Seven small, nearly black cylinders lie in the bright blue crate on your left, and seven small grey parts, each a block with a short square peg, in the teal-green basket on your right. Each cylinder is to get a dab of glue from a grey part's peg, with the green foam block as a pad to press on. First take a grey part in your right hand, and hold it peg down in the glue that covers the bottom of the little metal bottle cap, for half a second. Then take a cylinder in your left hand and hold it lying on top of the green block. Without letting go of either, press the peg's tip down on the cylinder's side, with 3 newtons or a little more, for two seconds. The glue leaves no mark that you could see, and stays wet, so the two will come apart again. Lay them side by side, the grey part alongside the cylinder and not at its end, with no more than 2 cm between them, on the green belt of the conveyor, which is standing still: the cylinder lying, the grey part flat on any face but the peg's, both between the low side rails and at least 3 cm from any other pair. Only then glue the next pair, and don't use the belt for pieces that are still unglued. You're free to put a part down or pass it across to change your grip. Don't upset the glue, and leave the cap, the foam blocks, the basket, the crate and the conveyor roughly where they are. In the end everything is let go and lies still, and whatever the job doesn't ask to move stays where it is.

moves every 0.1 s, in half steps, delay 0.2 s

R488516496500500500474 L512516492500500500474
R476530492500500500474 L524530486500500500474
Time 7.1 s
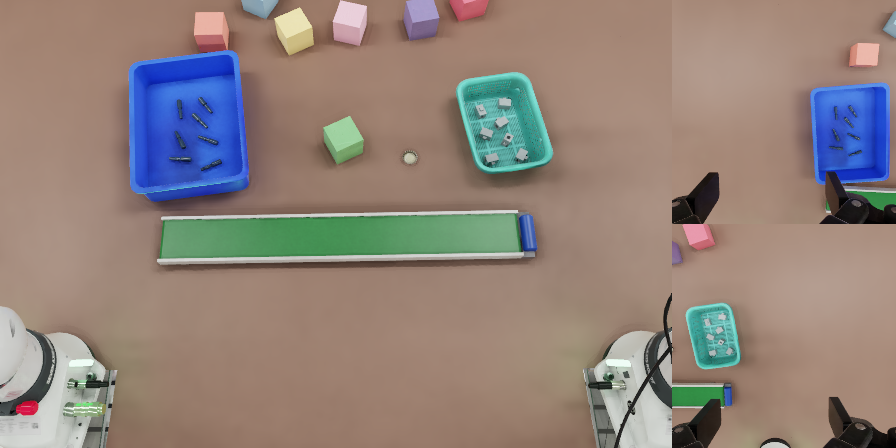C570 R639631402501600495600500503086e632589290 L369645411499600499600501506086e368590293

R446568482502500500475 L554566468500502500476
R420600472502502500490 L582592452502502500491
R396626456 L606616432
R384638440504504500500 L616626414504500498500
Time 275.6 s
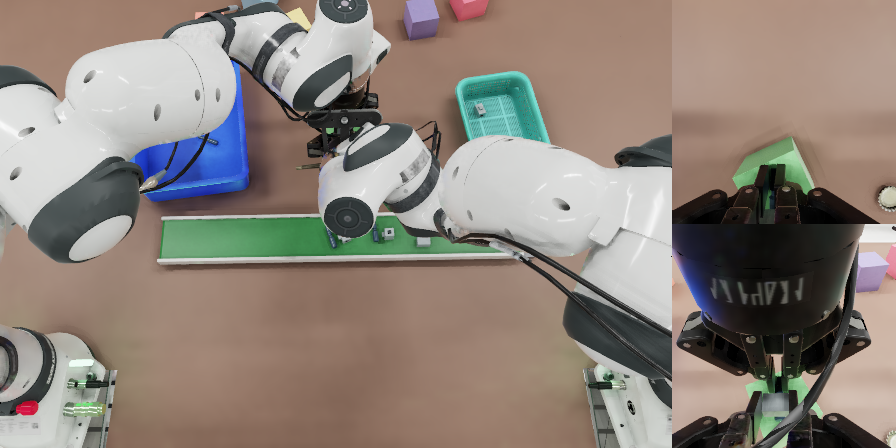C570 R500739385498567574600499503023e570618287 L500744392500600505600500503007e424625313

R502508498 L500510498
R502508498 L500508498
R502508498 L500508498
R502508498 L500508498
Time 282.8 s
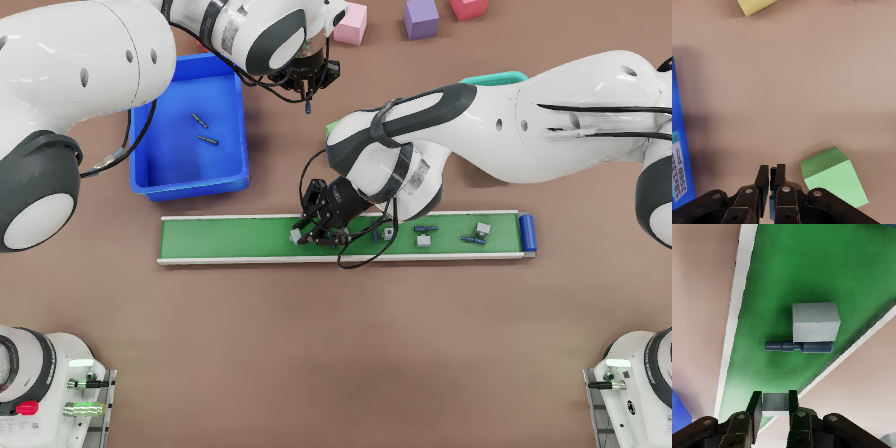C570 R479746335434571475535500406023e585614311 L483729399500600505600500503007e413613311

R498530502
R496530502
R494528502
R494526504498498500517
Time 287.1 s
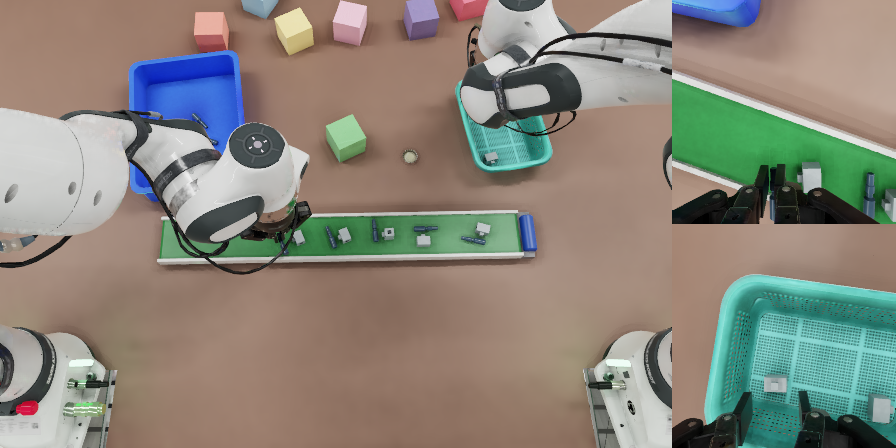C570 R571746405509599513533509406040e597606312 L469746334497600499594503535007e401596288

R506508510504504494500 L500494492500500494492
R504498508504506494500 L498494492
R502494508504506494500 L498494494
R502494506504506494500 L498496498
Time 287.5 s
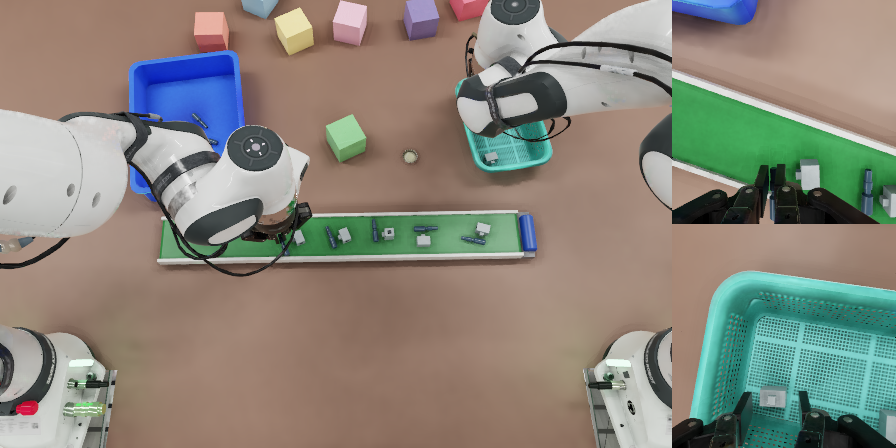C570 R572751406511598514534509406040e594609315 L470745333498600500594501535007e401596288

R504494506504504494500
R504494506504504494500
R506494506504504494500
R508496506502504496500
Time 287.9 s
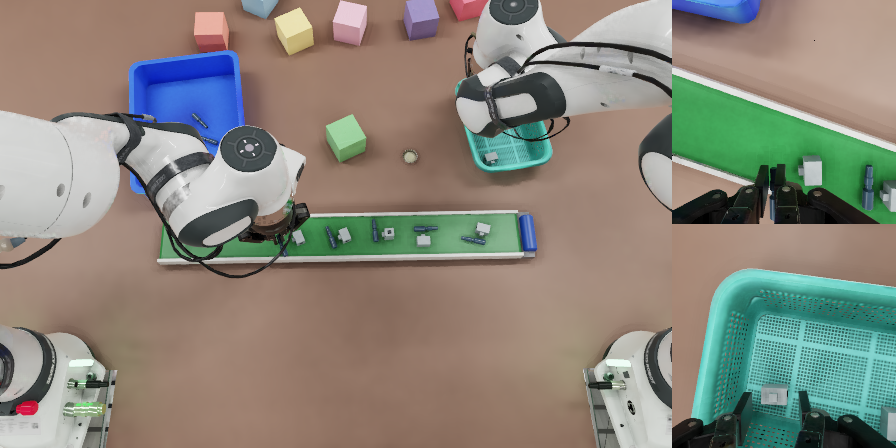C570 R572751406511598514533509406040e594609314 L469744333499600500594501535007e399595288

R508498504
R506500502
R504500500
hold
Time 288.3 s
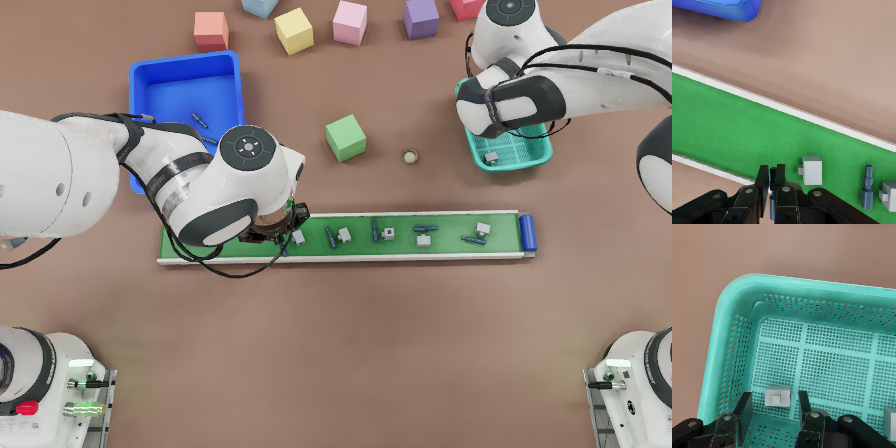C570 R572750407513598515532511406040e593609314 L469744332500600499593500536007e399595288

hold
hold
hold
hold
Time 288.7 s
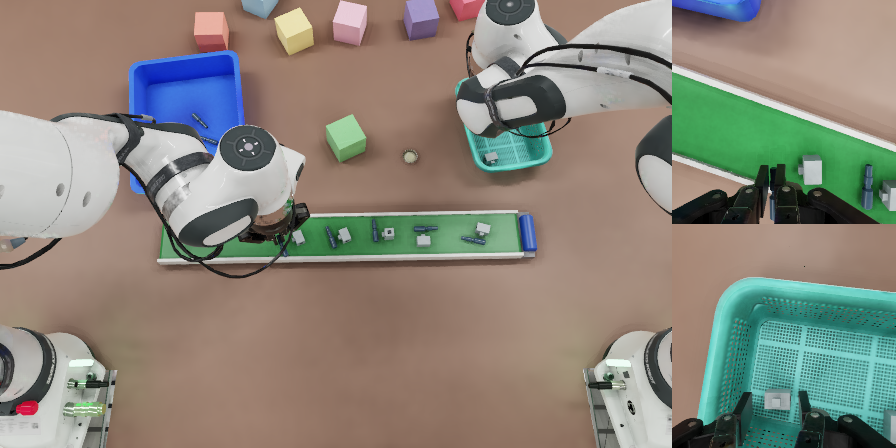C570 R573751407514598515532510406040e593610314 L469744332500600499593500536007e399595288

hold
hold
hold
hold
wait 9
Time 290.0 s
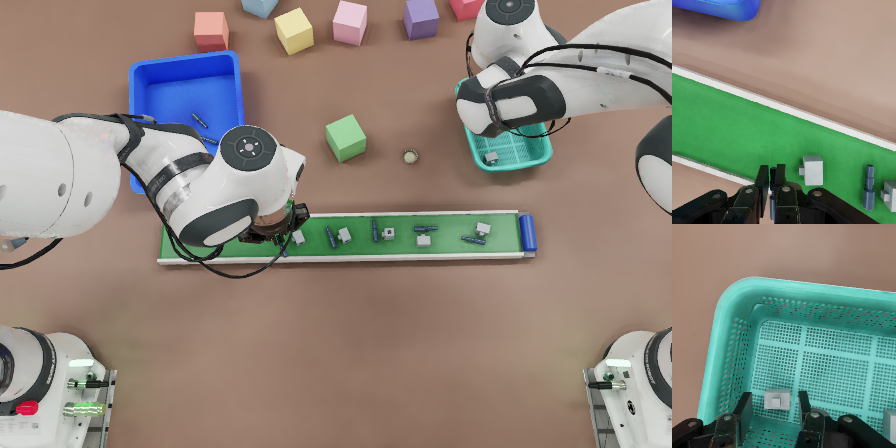C570 R573751407514598515532510406040e593610314 L469745333500600499594501535007e400596288

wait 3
R498502500 L500500506500498500492
L500500510
R496506500500504500500 L500502520500494500492
R496510502 L500504528500492500492
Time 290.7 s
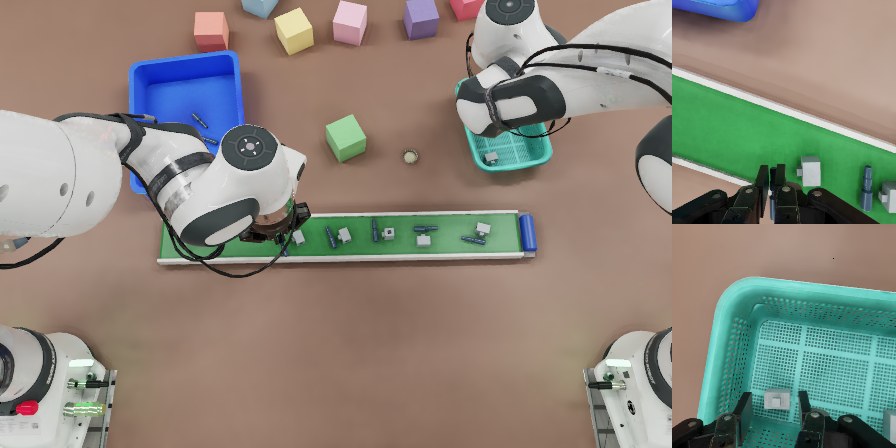C570 R573751407514598515532510406040e593610314 L470745333500600499593501535007e400596288

R496518504 L500510530500492500492
R496524506500504500500 L500516526500494500492
R496528506 L500522516
R496530508 L502526508
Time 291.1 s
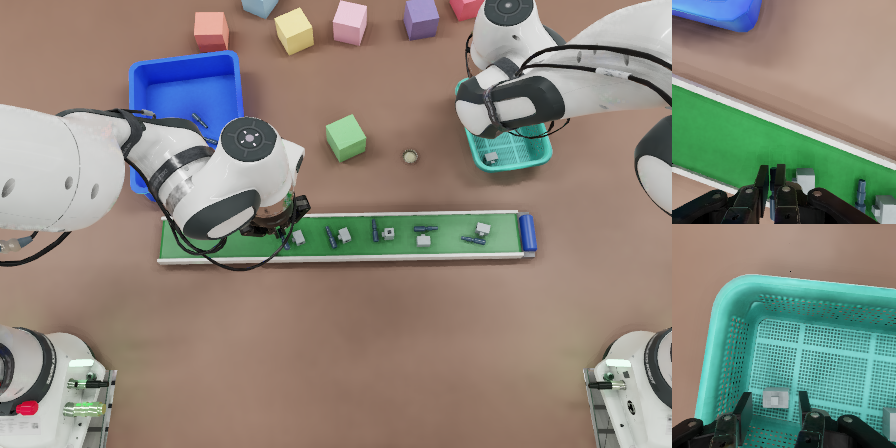C570 R572751406514598514531510405040e593610314 L470746337500600499592500539007e401597289

R496526508 L502526504
R496522508 L502522500
R496516508 L502518498
R496514508 L502512498
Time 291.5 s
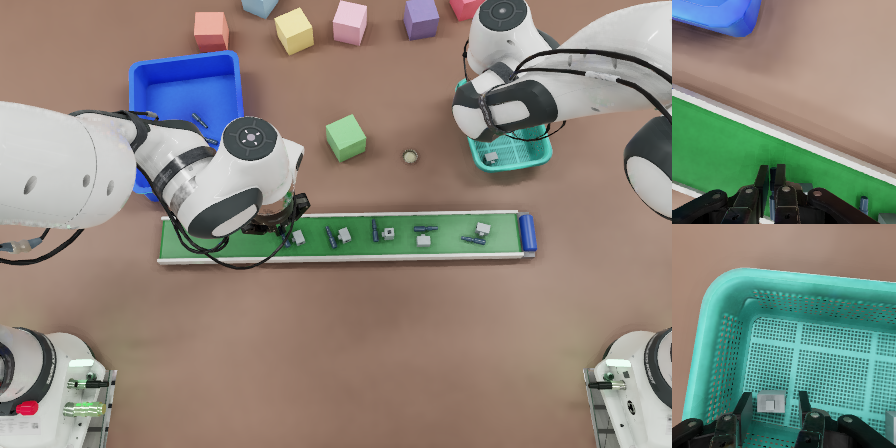C570 R572755406515598514531508405040e591612315 L469749338500600500592500540007e404598290

R496512508502504504500 L504508496
R496510508502504504500 L504504496
R496508508502504504500 L504502496500500500514
R496508508 L504500496500500500506
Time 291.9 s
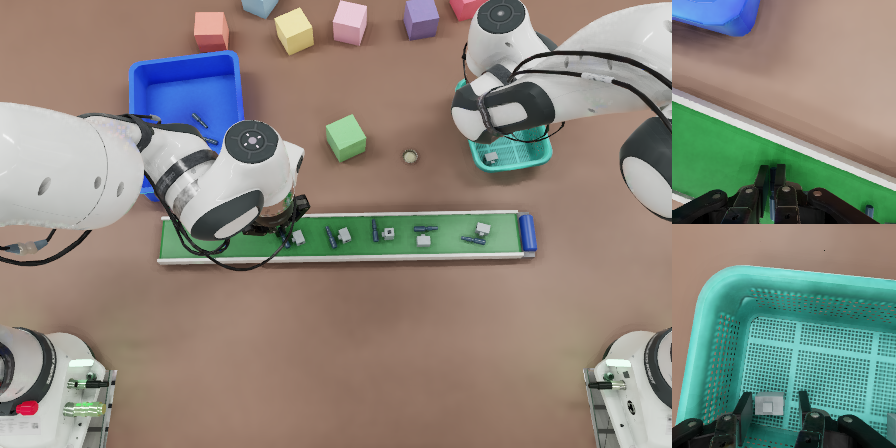C570 R573755406516598514531508405040e591612316 L469751339500600500592500540007e406599291

R496508508 L502500496500500500506
R496508508 L502500496
R498506506
R498504504
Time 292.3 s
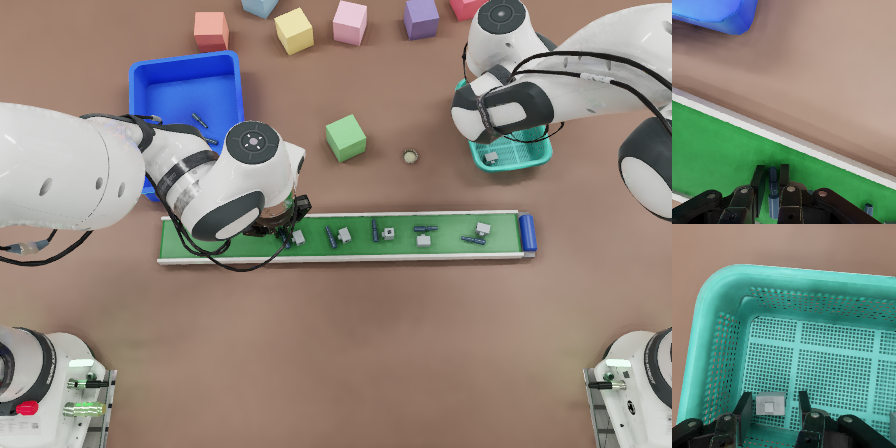C570 R572756406515598514529509405040e591613316 L470751338500600500592500540013e406599291

hold
hold
hold
hold
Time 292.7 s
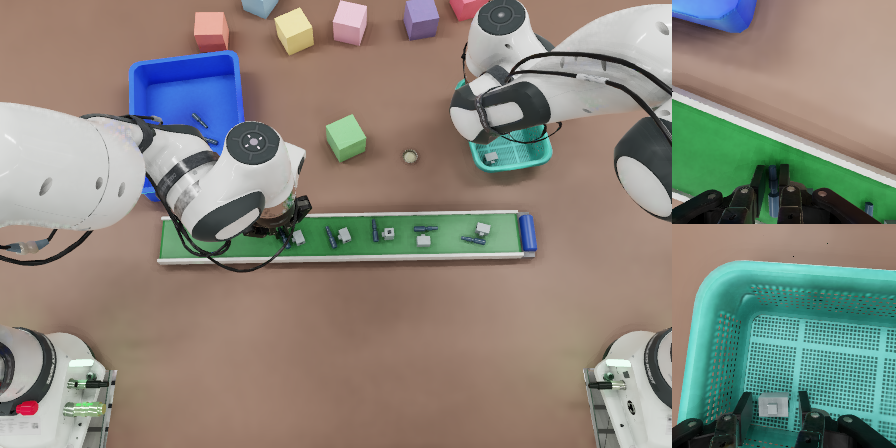C570 R572757407514598514528510405040e590613316 L470751338500600499592500540013e406599291

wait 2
L500496500
L498488498
L496480498
L494460498
L492440498
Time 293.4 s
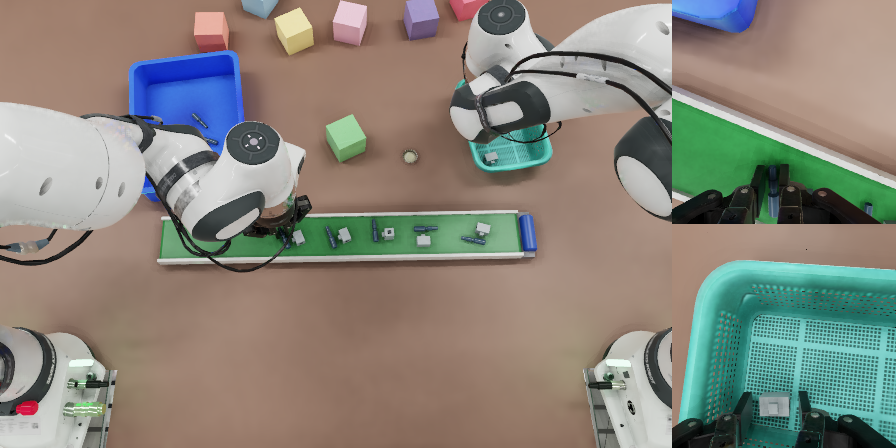C570 R572757407514598514529510405040e590613317 L470751338500600500592500540013e405599291

L476416516500498500500
L458396534498496502500
L426404572498490502500
L402418602498484502500
